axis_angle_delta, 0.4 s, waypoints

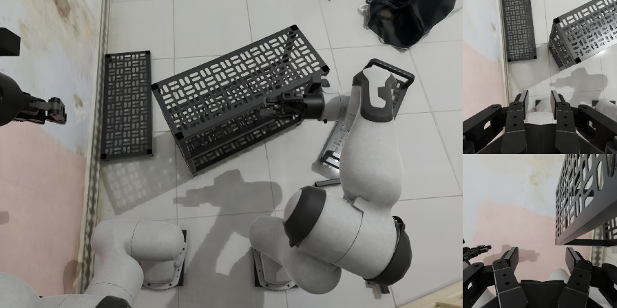R 371 -143 451, -4 100 2, 2 2 -100, 60. L 180 279 747, 28 0 -96, 1 -100 0, 30. Camera -50 -39 1190, 35 0 -94, 1 -100 1

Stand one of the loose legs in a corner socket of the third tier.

right position: 0.1 -2.7 -5.1; rotation: -0.36 0.93 -0.07 23.9; gripper: 6.0
left position: 0.0 0.0 0.0; rotation: 0.99 0.04 -0.15 0.1; gripper: 3.0
